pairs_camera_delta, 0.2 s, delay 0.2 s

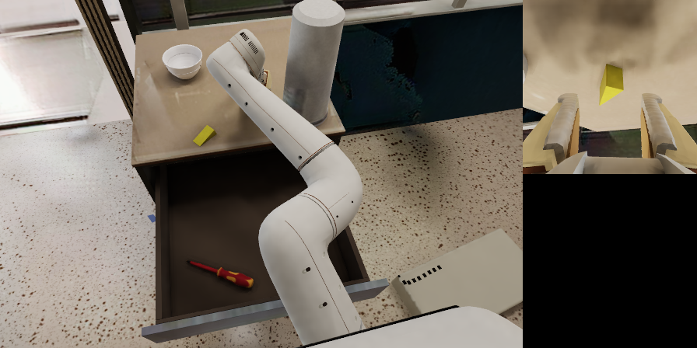R -19 -264 944, 10 -5 99, -98 -15 9, 71. Camera 669, 0 -57 -82

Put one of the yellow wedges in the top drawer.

position x=+2 y=+4 z=+17 rotation rx=-0.1 ry=+0.0 rz=+0.2 grip=-1
